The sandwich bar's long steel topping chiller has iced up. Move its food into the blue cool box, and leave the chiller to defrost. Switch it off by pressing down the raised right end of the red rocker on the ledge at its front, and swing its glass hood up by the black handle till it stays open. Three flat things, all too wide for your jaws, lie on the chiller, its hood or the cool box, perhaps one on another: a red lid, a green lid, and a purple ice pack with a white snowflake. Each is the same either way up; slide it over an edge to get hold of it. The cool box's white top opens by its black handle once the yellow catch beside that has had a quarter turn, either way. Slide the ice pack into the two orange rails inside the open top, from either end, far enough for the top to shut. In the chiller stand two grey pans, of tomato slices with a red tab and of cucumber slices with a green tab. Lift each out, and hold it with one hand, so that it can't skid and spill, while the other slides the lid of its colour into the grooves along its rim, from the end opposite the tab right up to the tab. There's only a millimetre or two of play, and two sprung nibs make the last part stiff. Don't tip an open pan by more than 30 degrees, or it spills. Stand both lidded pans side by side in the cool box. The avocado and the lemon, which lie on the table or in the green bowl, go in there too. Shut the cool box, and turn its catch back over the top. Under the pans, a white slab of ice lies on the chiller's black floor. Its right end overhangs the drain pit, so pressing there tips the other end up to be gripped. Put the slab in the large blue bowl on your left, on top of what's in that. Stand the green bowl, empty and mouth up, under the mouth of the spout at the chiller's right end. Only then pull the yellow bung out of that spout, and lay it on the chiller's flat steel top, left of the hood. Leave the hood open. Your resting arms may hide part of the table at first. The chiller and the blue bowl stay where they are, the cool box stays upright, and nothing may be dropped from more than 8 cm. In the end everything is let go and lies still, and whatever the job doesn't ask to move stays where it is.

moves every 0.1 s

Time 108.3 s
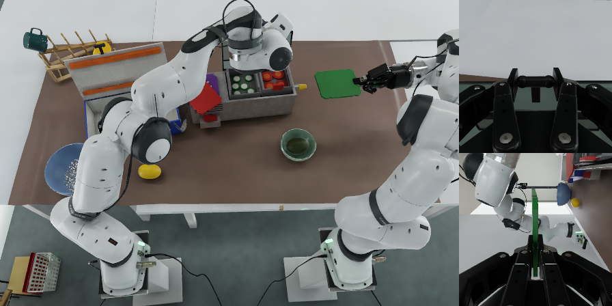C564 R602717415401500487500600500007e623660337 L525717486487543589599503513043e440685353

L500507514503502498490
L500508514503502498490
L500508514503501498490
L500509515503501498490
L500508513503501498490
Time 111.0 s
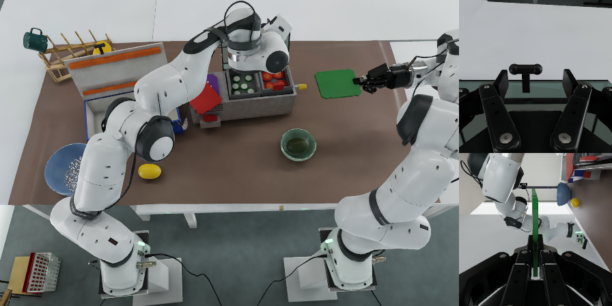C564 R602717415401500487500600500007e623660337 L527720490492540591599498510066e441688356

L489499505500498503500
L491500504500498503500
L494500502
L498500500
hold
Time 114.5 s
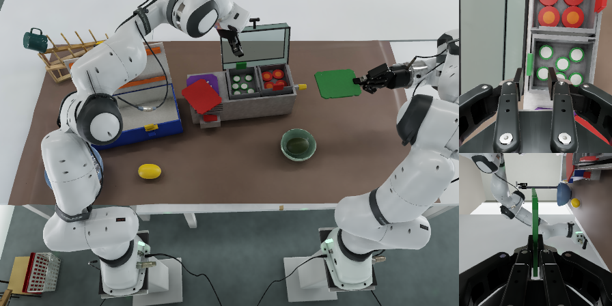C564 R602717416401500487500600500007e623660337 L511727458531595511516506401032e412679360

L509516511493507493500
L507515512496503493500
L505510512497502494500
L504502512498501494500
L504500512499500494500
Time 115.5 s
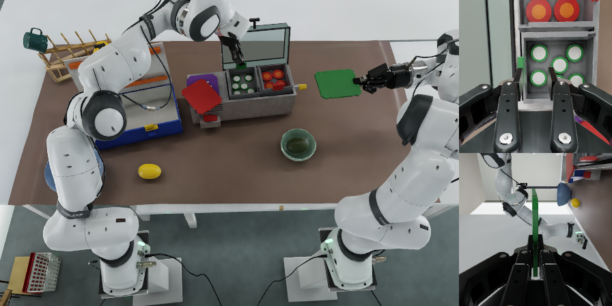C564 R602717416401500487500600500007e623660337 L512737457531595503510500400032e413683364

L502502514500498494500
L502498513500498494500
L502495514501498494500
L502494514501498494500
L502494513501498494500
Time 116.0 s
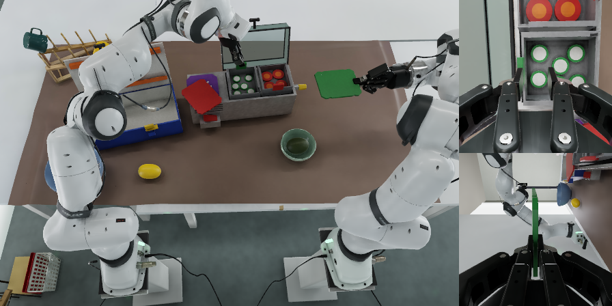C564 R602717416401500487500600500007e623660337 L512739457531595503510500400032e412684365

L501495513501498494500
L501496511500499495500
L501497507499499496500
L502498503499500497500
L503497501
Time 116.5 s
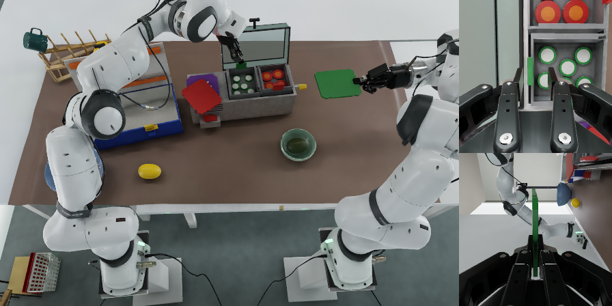C564 R602717416401500487500600500007e623660337 L512738461535594505512501401032e411684365

L503496500
L503496500
L502497500
hold
hold
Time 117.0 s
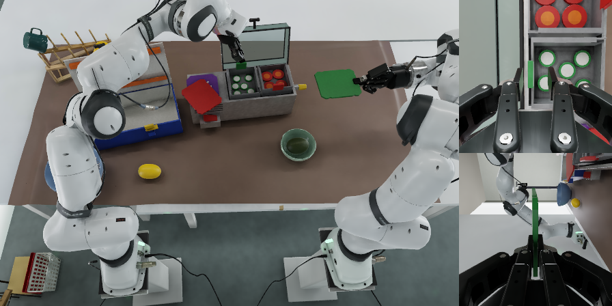C564 R602717416401500487500600500007e623660337 L513737461537593505511501401032e411684365

hold
hold
hold
hold
hold
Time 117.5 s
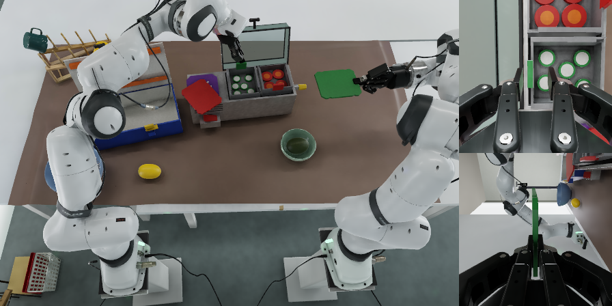C564 R602717416401500487500600500007e623660337 L512737461537593504511500401032e411685366

hold
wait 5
L496510503
L493520504
L493528505
L495534505
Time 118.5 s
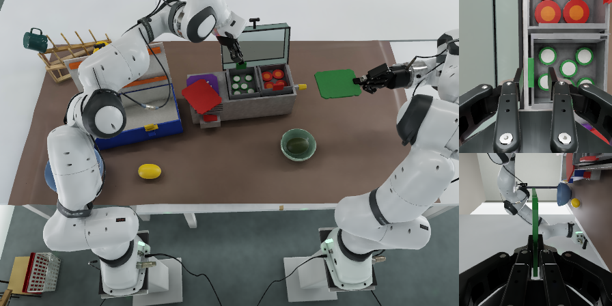C564 R602717416401500487500600500007e623660337 L512741461536593503511499401032e411686366

L499533504
L502531503
L501521502
L500513501
L499507501503500501500
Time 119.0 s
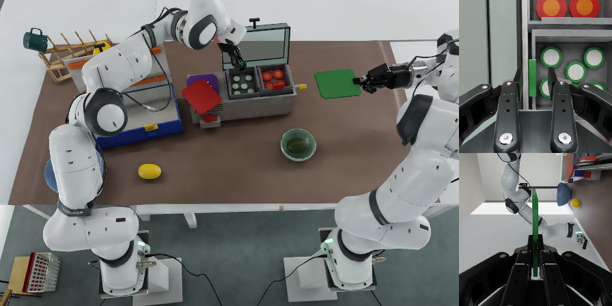C564 R602717416401500487500600500007e623660337 L513749462538593501511497401032e411688368

L498504502503500502500
L497503502503500502500
L497503502503500502500
L497503502503500502468
L497503501503500501468
L497502500502500501469
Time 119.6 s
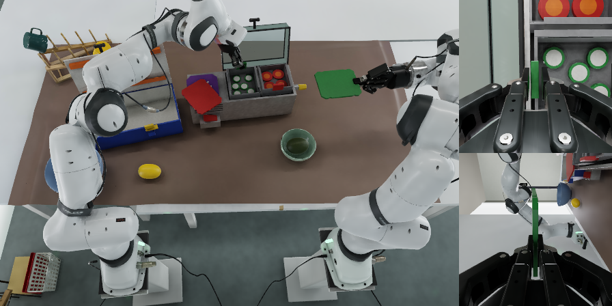C564 R602717416401500487500600500007e623660337 L513750463537593503510499401017e411689368

L496500499501499501483
L495499498500499501491
L495500498500499501491
L496500498500499501491
L497499499
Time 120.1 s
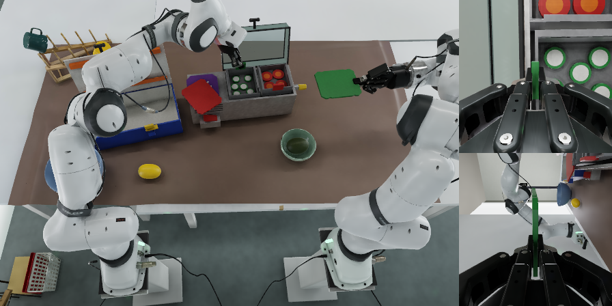C564 R602717416401500487500600500007e623660337 L512750462536593504510500401009e411687368

hold
hold
hold
hold
hold
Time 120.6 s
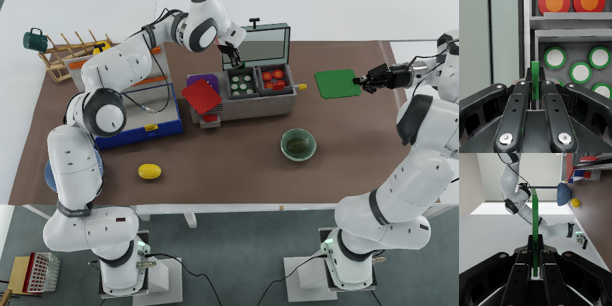C564 R602717416401500487500600500007e623660337 L512750462536593504511500401009e410687367

hold
hold
L501492500
L501485500
L501477500
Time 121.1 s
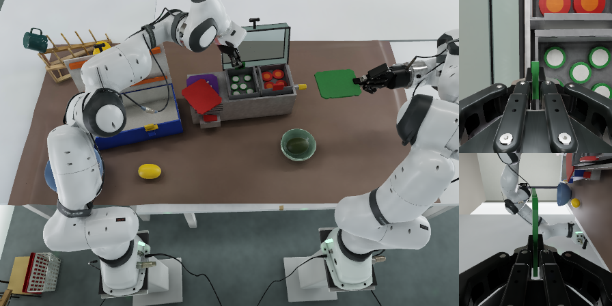C564 R602717416401500487500600500007e623660337 L512750462536593505511500401009e410687367

L501471500
L502462496
L503456492
L506450487
L508447483497500498491
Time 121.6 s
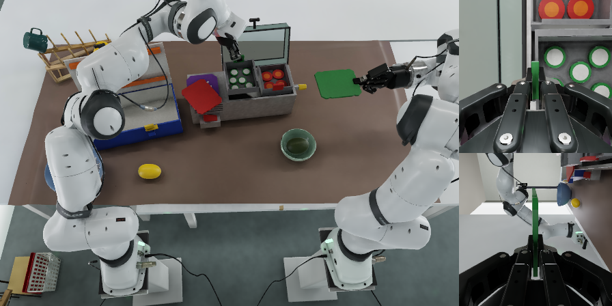C564 R602717416401500487500600500007e623660337 L510738461534594507512503401009e411683364

L509459486497500497491
L506466482497493496491
L503473479497487496491
L499481474497481496491
L494487471498477497491
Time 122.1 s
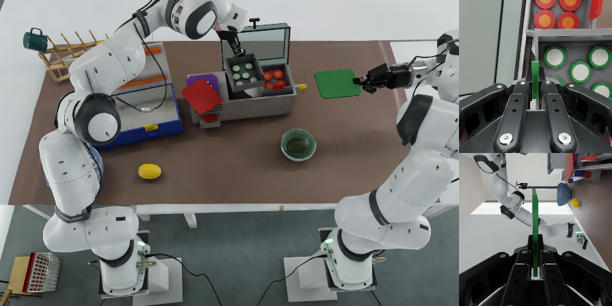C564 R602717416401500487500600500007e623660337 L511727456534594510524501403009e411677359

L490492469499475498491
L488494469499474498491
L487494469500474498491
L488493469500474498491
L488492470500474499491
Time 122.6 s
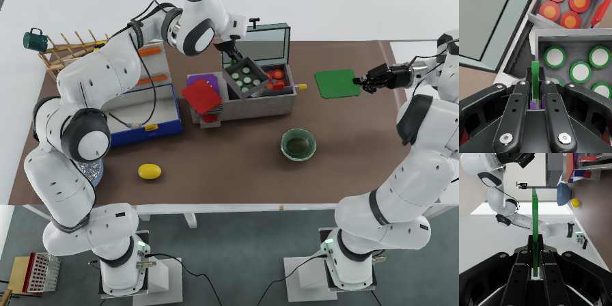C564 R602717416401500487500600500007e623660337 L507726448530593519554500416009e408665344

L489491470501474499491
L491490471501474498491
L492489471502474498491
L491488472502474498491
L491488473502474498491
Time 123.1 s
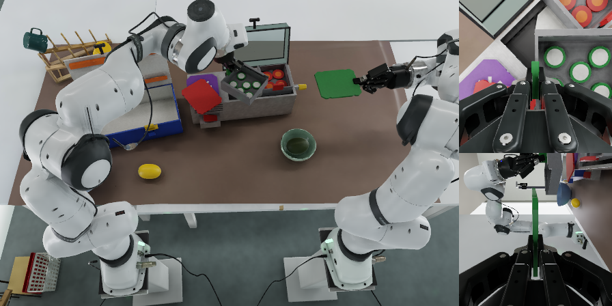C564 R602717416401500487500600500007e623660337 L501725437520594529582500443009e413658325

R490500503500501499493 L492487474502474498491
R479500507 L492486474502474498491
R466500510500501497493 L495486476502477498491
R455499511500500497493 L496486477502480498491
R453498510500500496493 L497487478501483498491
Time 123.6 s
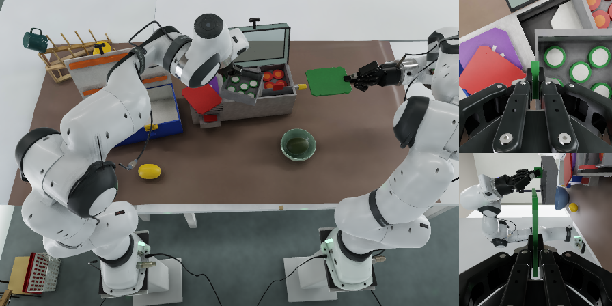C564 R595718419401502488502600500007e621660336 L497724430510593535595501470009e417656312

R452497510500500497493 L497488478500483498491
R453497510501501497493 L497488478500483498491
R457498510501501497493 L499487478500484498491
R458499508 L500487477500484498491
R461500506500501498493 L501487477501485498491
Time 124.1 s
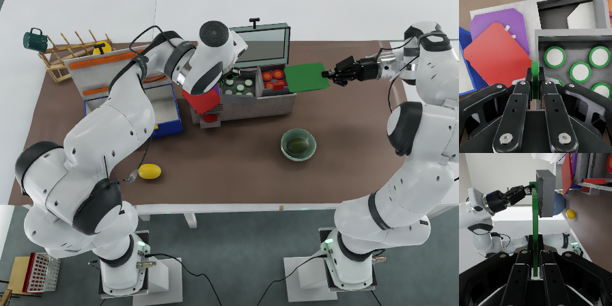C564 R578718424401506488506600501007e616658333 L493723424502593537600500494009e420656304

R469500504 L503488480501488498491
R474501502 L505489483501491498491
R478501500 L506490485500494498491
R480501499 L507491487499496498491
R482500499 L508491488499497498491
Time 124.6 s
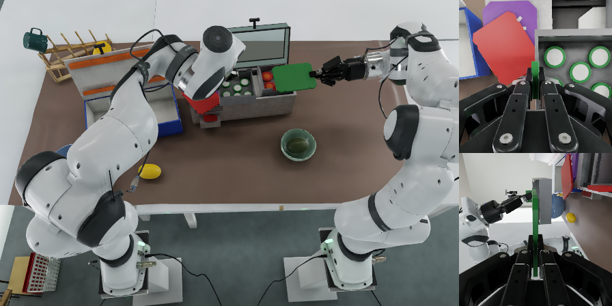C564 R567719425401507489507600501007e613657332 L491722420497593538600500509009e422657298

R484500498 L510492490
R486499498 L512492491
R487499498 L512492491
R488499498 L512491491
R488499498 L512491491
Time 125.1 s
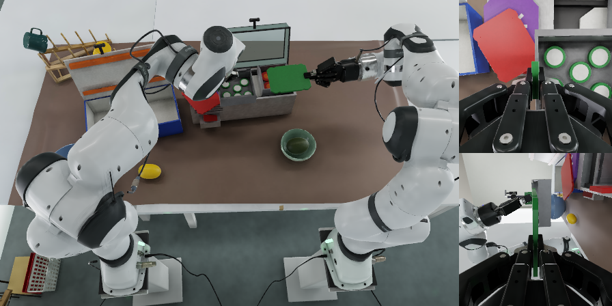C564 R563720424401507489507600500007e612657331 L491722419497593537599499512009e423657297

R489499499 L510491493
R492498499 L508492495
R494497499 L504493499
R496497499 L502495501
R497497499 L501498503
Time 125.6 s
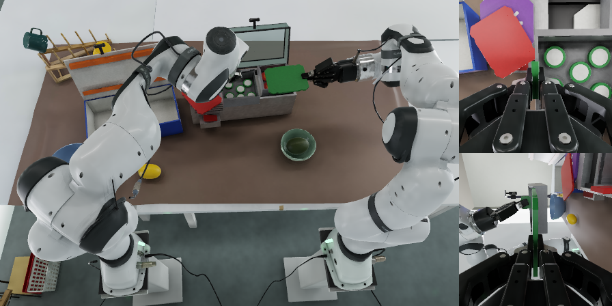C564 R562720424401507489507600500007e612657331 L493720417497593538599499510009e424657295

R497497500 L500500503
R497497500 L501502502
R497497500 L502502500
R498498499 L503502500
L503502500
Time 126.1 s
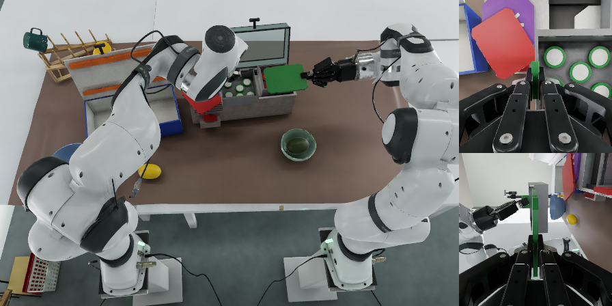C564 R561720424401508489507600501007e612656330 L493719418497593538599499510009e424657295

L503502500
L503502500
L502501500
L502501500
hold
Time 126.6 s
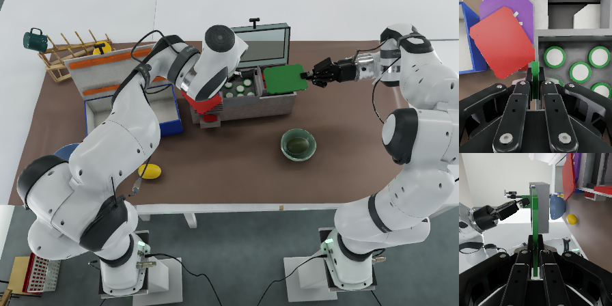C564 R561720424401508489507600501007e612656330 L493720418498593537600498510009e423657296

hold
hold
hold
hold
hold
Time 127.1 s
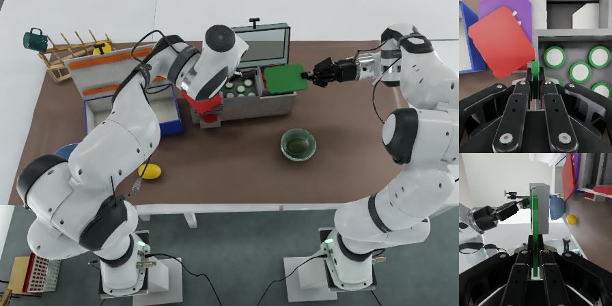C564 R561720424401508489507600501007e612656330 L494720418498593537600498509009e423657296

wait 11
R494499499501499499493
R489497498
R483496498
R480494497502500498493
R479494497502500497493
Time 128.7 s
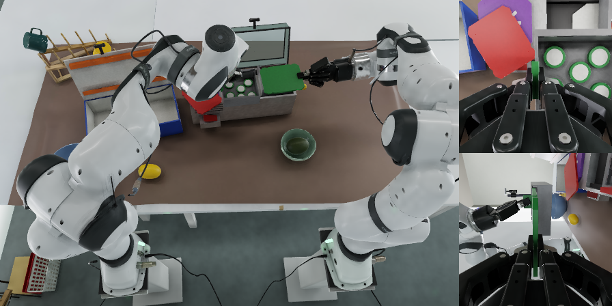C564 R557719424401507488507600502007e611656330 L494720418498593537600498510009e423657296

R479494496501500497493
R484495496
R490497497
R494499499
R497499500
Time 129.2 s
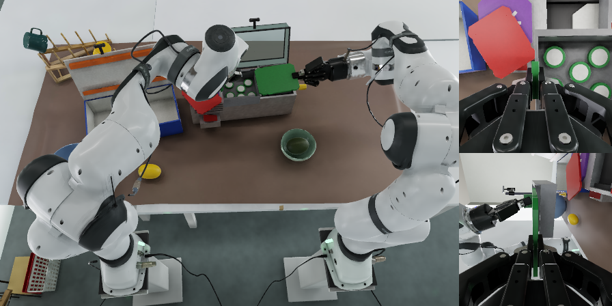C564 R553718423401509487508600504007e610655328 L494720418498593537600498510009e423657296

R497502500
R497504500
R498506499
R499508500500501498493
R500509500
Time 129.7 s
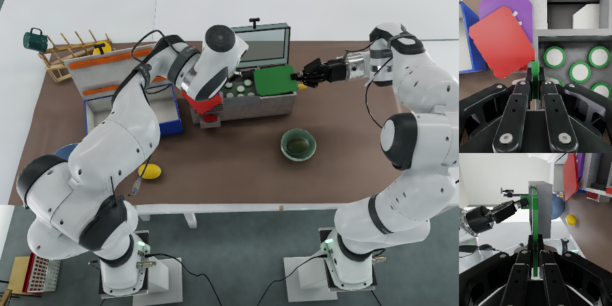C564 R552720423401510488510599503007e610655328 L493720418498593537600498510009e423657296

R500509500
R500507500
R500506500
R500505501 L500498501
R500505501 L500498501
R496505500 L500498501
R493505500 L500498501
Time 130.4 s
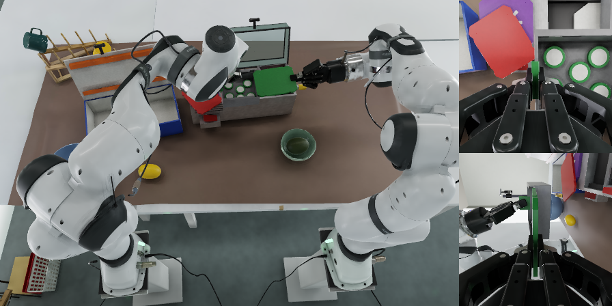C564 R552721423401510488510599502007e610655328 L493720418498593537600498510009e423657296

R489505499 L501498501
R488504498 L501498501
R488503498 L502498500
R488503498 L503498500
R489502498 L503499499
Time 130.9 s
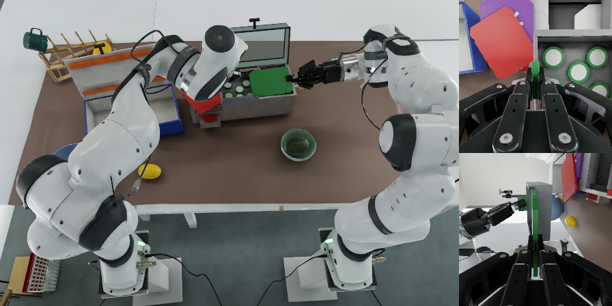C564 R548721422401510488510599502007e609655328 L493720418498593537599498510009e423657296

R489503498 L502499500
R489502498501500500493
R490503498
R493503498
R496503499
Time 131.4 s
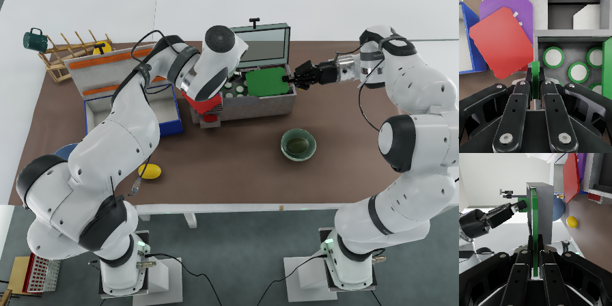C564 R545721422401510488510600502007e608655327 L493720418498593537600498510009e423657296

R497502499
R498502499
R498502499
R498502499
R499502499
R499502499
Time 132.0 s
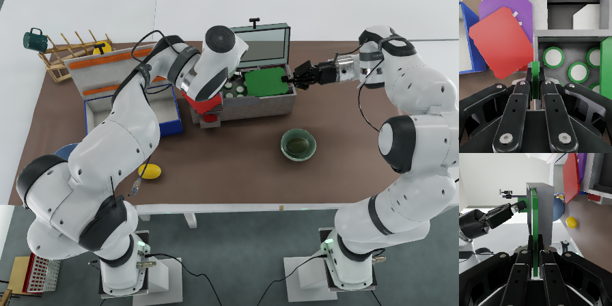C564 R545721422401510488510599503007e608655327 L493720418498593537600498510009e423657296

R500502500
R500502500
R500502500
R500502500
R500502500
R500502500
R500502500
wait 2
R495501499500499503493
R489501498499499506493
R482500498499499507493
R477500498498499507493
